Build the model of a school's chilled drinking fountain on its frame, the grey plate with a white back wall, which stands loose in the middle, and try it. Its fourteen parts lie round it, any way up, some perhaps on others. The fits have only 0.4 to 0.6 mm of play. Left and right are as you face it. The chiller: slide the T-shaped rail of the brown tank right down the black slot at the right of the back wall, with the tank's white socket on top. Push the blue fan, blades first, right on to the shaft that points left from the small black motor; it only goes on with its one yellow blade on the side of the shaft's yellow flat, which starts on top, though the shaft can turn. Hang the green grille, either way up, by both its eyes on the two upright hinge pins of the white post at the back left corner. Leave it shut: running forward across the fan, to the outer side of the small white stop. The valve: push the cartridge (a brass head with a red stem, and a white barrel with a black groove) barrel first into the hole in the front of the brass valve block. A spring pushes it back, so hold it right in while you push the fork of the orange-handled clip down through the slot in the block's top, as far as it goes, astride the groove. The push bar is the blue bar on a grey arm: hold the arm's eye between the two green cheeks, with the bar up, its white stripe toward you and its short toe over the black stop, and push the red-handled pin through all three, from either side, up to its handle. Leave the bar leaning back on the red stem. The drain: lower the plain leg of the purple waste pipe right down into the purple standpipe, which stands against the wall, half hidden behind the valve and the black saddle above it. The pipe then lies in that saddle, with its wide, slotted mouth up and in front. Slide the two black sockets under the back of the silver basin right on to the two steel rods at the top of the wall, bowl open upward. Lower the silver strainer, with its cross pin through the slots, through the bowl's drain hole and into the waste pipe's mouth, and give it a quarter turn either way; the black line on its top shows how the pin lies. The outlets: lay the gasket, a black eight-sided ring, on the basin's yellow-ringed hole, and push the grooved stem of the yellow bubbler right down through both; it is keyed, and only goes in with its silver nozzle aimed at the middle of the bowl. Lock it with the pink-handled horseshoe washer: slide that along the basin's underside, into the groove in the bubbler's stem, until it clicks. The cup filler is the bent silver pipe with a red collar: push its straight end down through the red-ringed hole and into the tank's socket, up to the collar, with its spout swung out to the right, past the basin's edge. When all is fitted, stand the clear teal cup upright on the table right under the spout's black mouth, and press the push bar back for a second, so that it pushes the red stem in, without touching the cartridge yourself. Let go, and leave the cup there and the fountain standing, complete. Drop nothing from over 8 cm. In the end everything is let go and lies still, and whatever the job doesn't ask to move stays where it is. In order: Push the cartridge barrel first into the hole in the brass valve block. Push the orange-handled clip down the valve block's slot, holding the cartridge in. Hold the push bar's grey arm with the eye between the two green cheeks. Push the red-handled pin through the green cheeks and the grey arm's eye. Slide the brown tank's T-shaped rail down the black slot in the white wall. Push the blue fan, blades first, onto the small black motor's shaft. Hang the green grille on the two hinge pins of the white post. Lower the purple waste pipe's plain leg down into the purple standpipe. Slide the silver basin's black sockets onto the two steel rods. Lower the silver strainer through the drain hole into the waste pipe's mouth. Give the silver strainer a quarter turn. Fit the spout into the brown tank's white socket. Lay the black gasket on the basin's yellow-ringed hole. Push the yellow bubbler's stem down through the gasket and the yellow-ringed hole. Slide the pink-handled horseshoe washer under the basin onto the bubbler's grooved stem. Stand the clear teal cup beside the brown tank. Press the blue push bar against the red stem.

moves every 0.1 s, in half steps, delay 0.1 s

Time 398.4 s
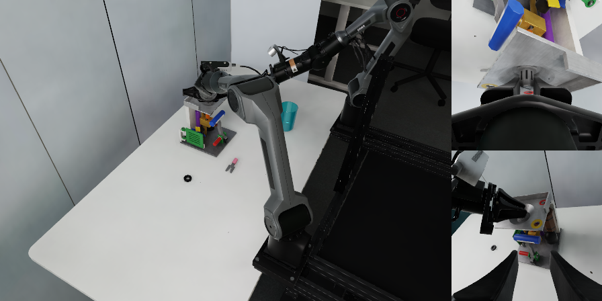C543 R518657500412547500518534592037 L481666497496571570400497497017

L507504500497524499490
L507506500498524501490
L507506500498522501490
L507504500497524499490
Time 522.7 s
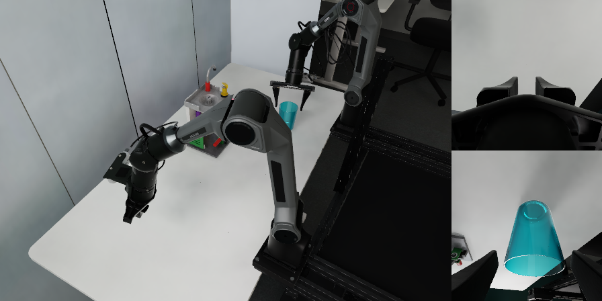C543 R555687511487588454597501476086 L438681387475597507475500403023

hold
hold
R500514496
R499528494
R498534492
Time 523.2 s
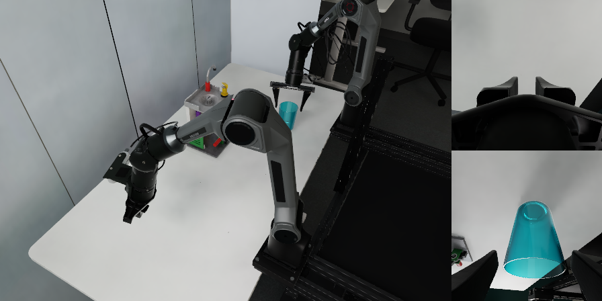C543 R555689510487587453597501476086 L438681387475597507475500403023

R496526493
R496520493
R496516493
R498518492
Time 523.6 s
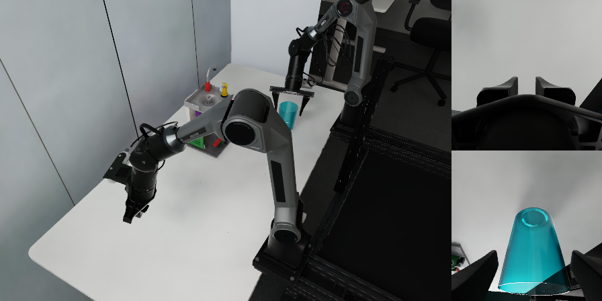C543 R555693510487588453597501475086 L438681387475597507475500403023

R496516493
R496514493
R496514493
R498512492
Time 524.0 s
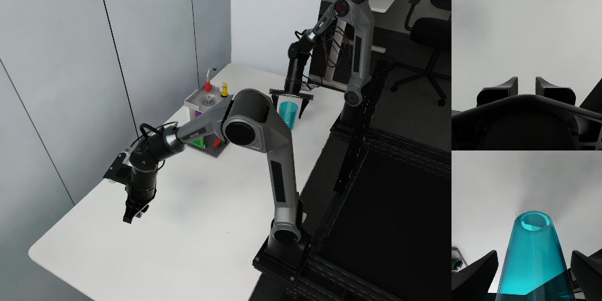C543 R555696509487588453597501475086 L438681387475597507475500403023

R499508494
R499504494
R497502495500498500460
R498500497500498500460
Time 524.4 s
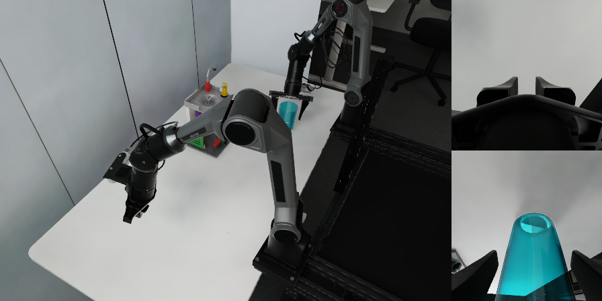C543 R555697509487588454597501475079 L438681387475597507475500403023

R498500497500498500460
R500500496500498500460
R500500496500498500460
R499500498500500500460
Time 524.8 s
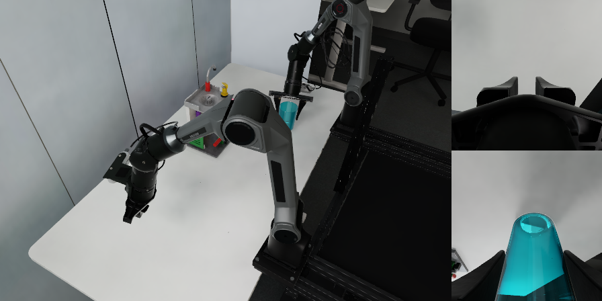C543 R555697509487588454597501475067 L438681387475597507475500403023

hold
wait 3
R501484502502498499490 L526488494501500502500
R502468503503496501490 L550476487503500505500
R497456506503498501490 L585464478503500510500
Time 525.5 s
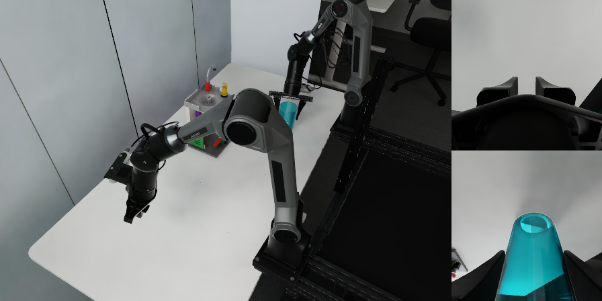C543 R555697508487588454597502475067 L440680386475597507475500403023

R492452510502502499490 L600456474504500514500
R461452525503514498490 L607460472506500518500
R435452540505524497490 L605464473505500520500
R398456555508538498490 L595472477507500524500
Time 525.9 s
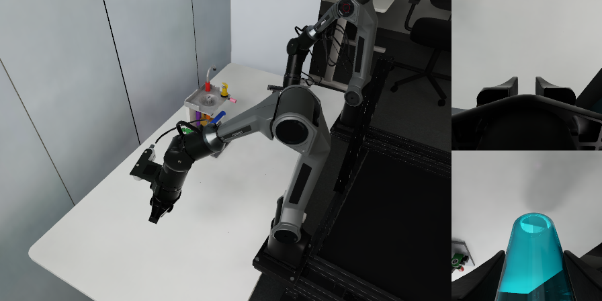C543 R551691510485588455596501471067 L456673382467594509474500403023

R374462562508550498490 L587476479509500527500
R356472559503554498490 L573482483508500530500
R349478556500556500490 L565486485508498530500
R343484552499552503490 L550494490509498523500
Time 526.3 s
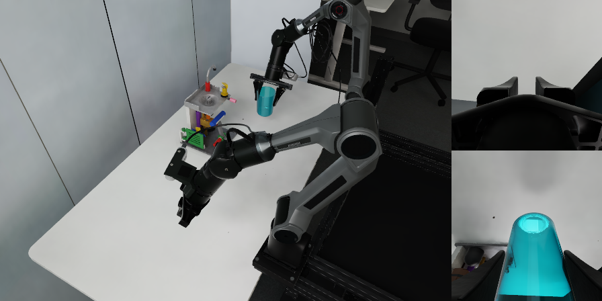C543 R531686519477590463586501448067 L470669378453588512473499404023

R338486548497550506490 L539500491507498517500
R344490538495544507490 L523502496503500510500
R351492531493538508490 L513502499503498505500
R374498523495530507490 L505502501
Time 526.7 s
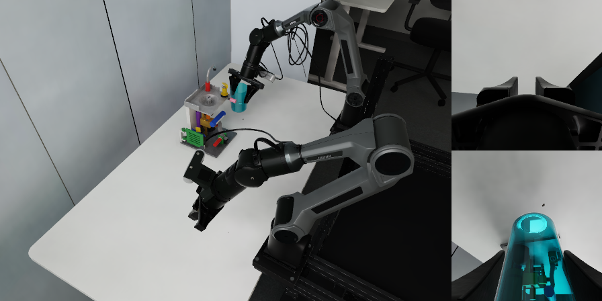C543 R506687525467589469570501429067 L476669376446583514473499404023

R393502516495524507490
R421506511497516506490
R441508509499512505490 L504502502
R462508506499508505490
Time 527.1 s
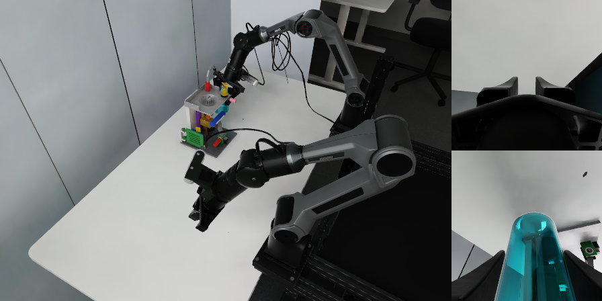C543 R491691527463588470562499421067 L476669376445582514475500403023

R474506506500506504490
R481504504
R483502503503500505490
R484494505501500506490
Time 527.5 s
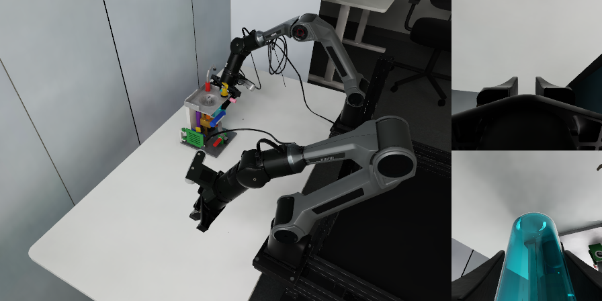C543 R488694526463588470560498420067 L476669377445582514475500403023

R487490505
R488486507
R488484507
R489484509
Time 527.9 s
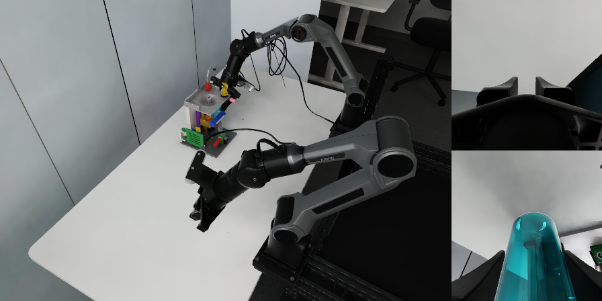C543 R488695525462587469560498420067 L476669377445582514475500403023

R491486508
R492488507
R496492505
R498494504
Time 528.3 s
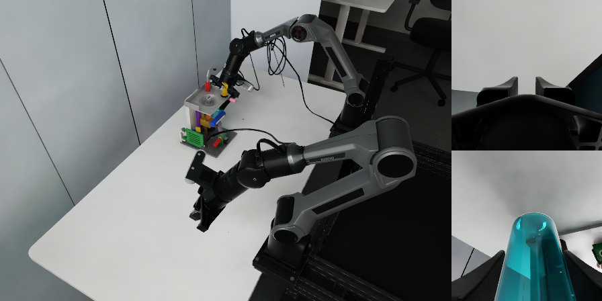C543 R487694526461587470560499420067 L476669377445582514475500403023

R499496503
R498496501
R500496500
hold
hold
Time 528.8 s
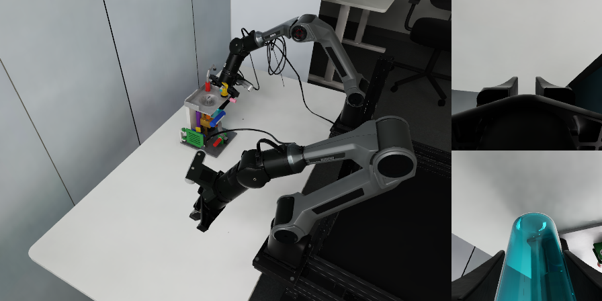C543 R486694526460587470560500420067 L476669377445582514475500403023

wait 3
R500506500
R500512500
R500516500
R503522501
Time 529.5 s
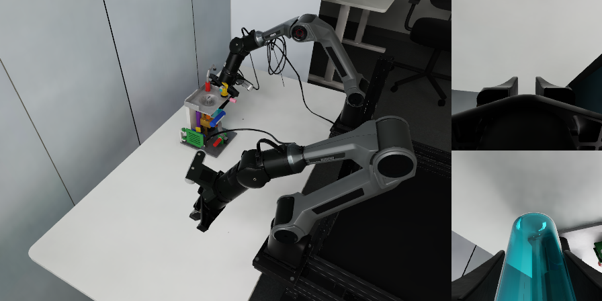C543 R486693526460587471560501420067 L476669377445582514475500403023

R504526500
R505530497
R507530496
R508530498
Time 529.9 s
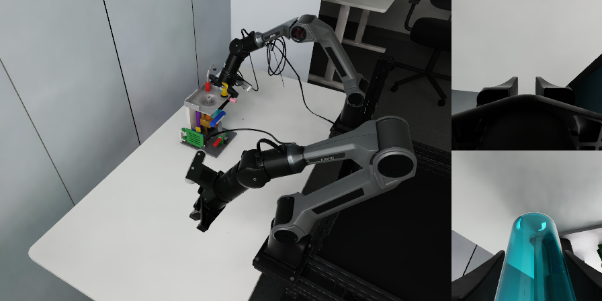C543 R485695527459586471560502420067 L476669377445582514475500403023

R509526495
R509522495
R510518497497500495514
R509518495497500495510
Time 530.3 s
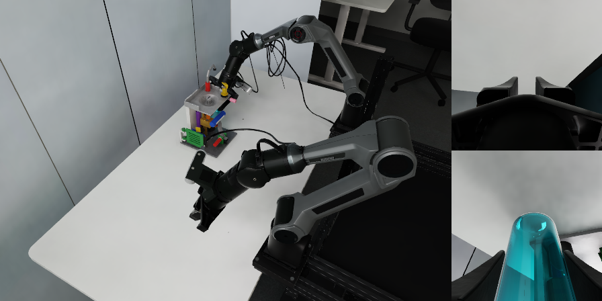C543 R485696527459586471560502420067 L476669377445582514475500403023

R510518497497500495508
R508514498
R506510499
R504506500
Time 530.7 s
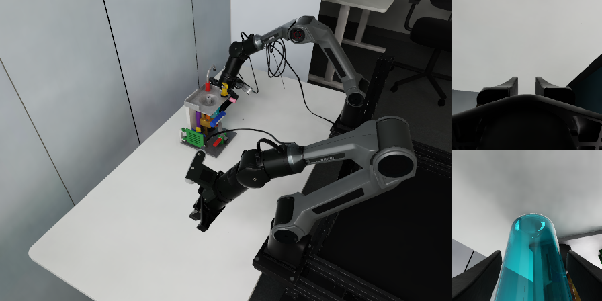C543 R486698526460587471560501420076 L476669377445582514475500403023

R503504501
hold
hold
hold
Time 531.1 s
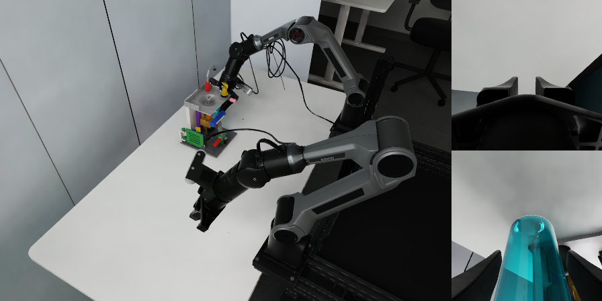C543 R486698527460587470560501420076 L476669377445582514475500403023

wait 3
R507488505 L494484529511502503500
R514474513500502500500 L488470558521502504500
R519462517 L484456595534504503500
R520450518 L482446620543506503500
R518456515 L492454632546508499500
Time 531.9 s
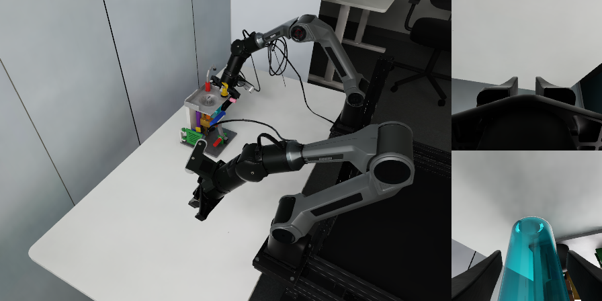C543 R488695528460587470559500419076 L475664386444579525471509405023

R516468512 L504466637544510495500
R517478513 L514480635539510491492
R520482518 L521488636538510489492
R528482528 L526498628534508487493
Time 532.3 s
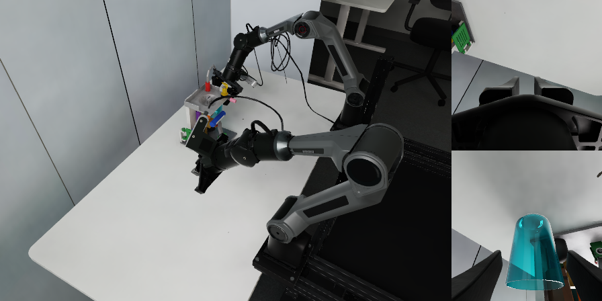C543 R490691530459586470559500419076 L476660406447573544465528411020

R533480536 L530506623530508487500
R532472544 L533512613525506488495
R531464549 L535516607522506487500
R522462542 L535522600521504488500
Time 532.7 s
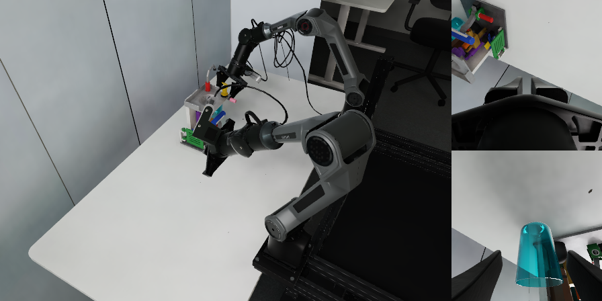C543 R495689536460586470558498418076 L483663428458569559461545420010

R512460537505496501500 L535524595521502488500
R502468524506496503500 L533526592520500491500
R498476513506496503500 L534528589520498491500
R497482506504496502500 L532528586518498494500
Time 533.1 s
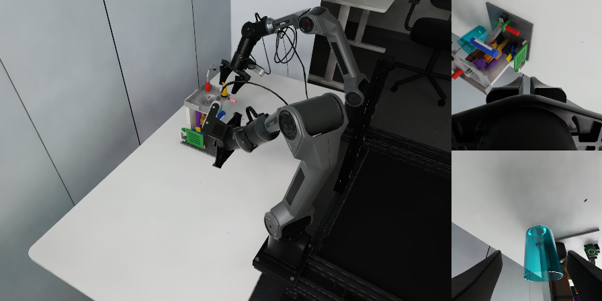C543 R498686541461587470558498419076 L490668443464565566462555425009

R496484505 L529530581518494494500
R496484505 L526528575518492494491
R496486505 L525530574519492496491
R496488505 L523528570520490498500
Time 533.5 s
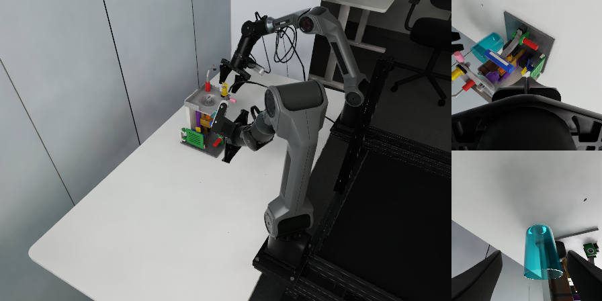C543 R498685542461587470559498419076 L496674455465561571464562430000

R498492504 L523528570521490500500
R498494501 L519526568522488501500
L516526567520488502500
L512524567523488503500
